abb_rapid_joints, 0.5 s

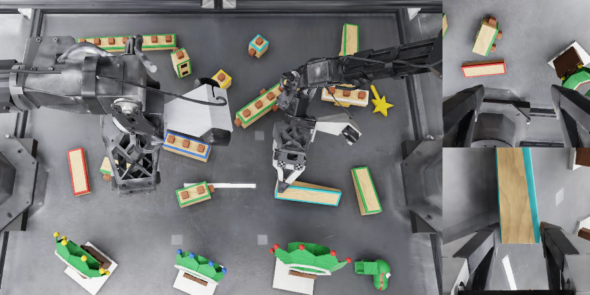R joints -28 24 29 50 66 129, 4 -125 30, -75 12 -65, -64 12 76, 31. L joints 1 3 -4 -4 100 -8, -5 124 249, -8 18 -98, -99 -16 5, 56. Camera -156 -1 806, 29 0 -96, 0 -100 0
T_ROB_R: MoveAbsJ [-27.6,24.4,29.2,50.2,66.5,129.0], vmax, fine, tool0;
T_ROB_R: g_MoveTo 31.4;
T_ROB_L: MoveAbsJ [1.2,3.1,-3.6,-3.8,100.4,-7.9], vmax, fine, tool0;
T_ROB_L: g_MoveTo 56.2;

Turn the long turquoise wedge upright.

T_ROB_R: MoveAbsJ [-27.6,24.4,29.2,50.2,66.3,129.0], vmax, fine, tool0;
T_ROB_R: g_MoveTo 46.8;
T_ROB_L: g_MoveTo 56.8;
